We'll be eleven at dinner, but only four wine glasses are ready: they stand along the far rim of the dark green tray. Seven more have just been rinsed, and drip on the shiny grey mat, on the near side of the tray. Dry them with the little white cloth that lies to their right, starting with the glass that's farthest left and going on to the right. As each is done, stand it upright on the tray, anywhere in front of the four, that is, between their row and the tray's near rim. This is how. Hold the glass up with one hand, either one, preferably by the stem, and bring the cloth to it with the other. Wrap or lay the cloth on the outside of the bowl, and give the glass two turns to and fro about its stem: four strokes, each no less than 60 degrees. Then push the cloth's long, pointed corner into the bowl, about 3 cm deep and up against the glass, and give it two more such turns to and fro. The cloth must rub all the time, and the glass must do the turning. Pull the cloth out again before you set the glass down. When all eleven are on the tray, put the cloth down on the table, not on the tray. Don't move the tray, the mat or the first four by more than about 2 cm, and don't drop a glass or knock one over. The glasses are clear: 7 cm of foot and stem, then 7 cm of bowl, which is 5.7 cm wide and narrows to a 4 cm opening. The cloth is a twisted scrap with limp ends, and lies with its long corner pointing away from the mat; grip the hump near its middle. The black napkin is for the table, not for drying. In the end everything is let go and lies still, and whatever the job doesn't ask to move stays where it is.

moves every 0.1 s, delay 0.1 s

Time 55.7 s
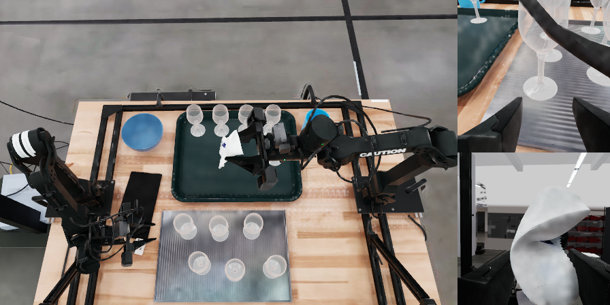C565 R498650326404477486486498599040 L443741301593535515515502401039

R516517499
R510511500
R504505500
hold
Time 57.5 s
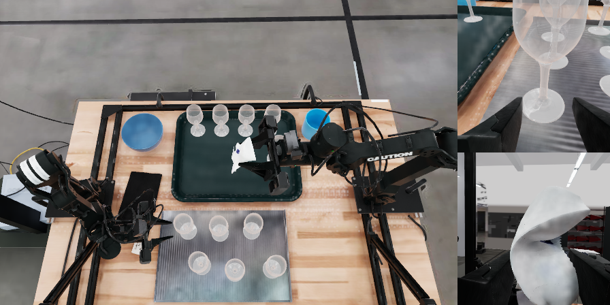C565 R504656326404477486486498599040 L455745303592535515515501401039

L515504502
L514505503
L514505502500499499500
L514504502
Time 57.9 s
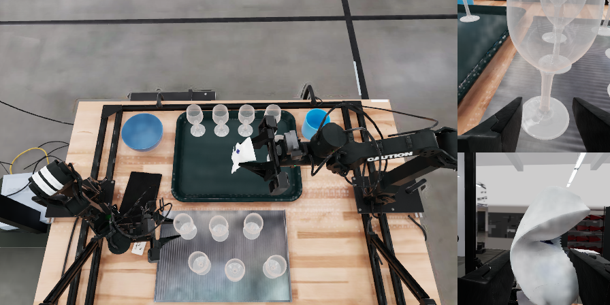C565 R504656326404477486486498599040 L461747305592535515515501401039

L514504502
L513505503500500500491
L514504502500500500491
L509502501500500500494
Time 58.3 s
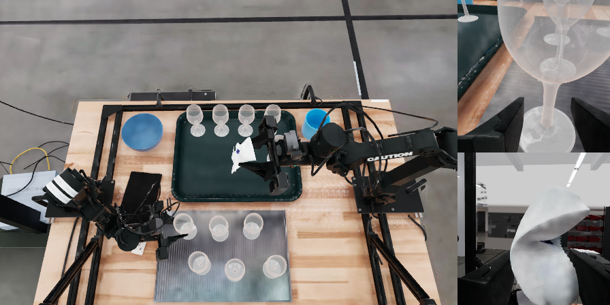C565 R504656326404477486486498599040 L466749305592535515516501401037

L505502501500500500493
L504502501500500500493
L503501500500501500471
L501501500501501500475
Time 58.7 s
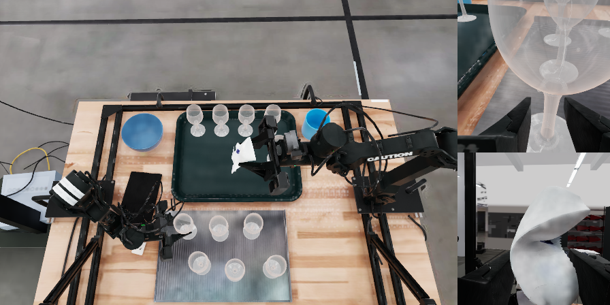C565 R504656326404477486486498599040 L469750306592535515516501401026

L500500500500500500487
L500500500500500501493
L500500500500500500493
L500500500500500500493
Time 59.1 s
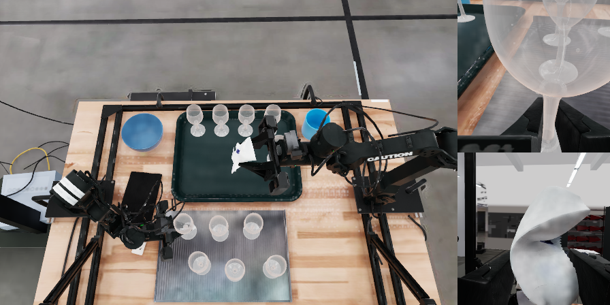C565 R504656326404477486486498599040 L469750306592535515516501401008

L500495500
L500490501
L502481502500501500493
L504473504500503500493
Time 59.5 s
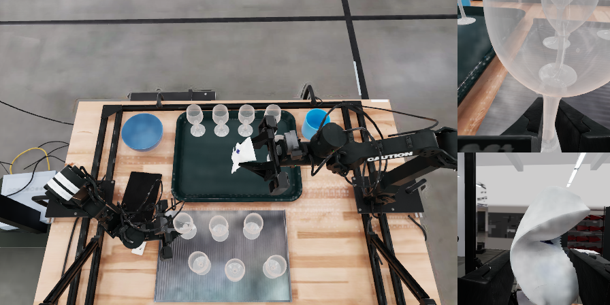C565 R504656326404477486486498599040 L469747306593535515515501401008

L507461508501504500493
L510452513501503500493
L513449516500503500493
L514449517500504500493
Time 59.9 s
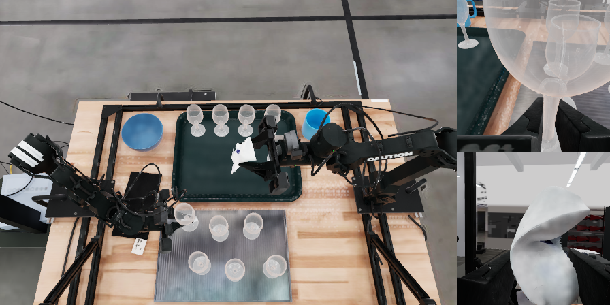C565 R504656326404477486486498599040 L473731310593535511511501401008

L515449519500504500493
L516450519501504500493
L517451519501504500493
L517452520500503500493
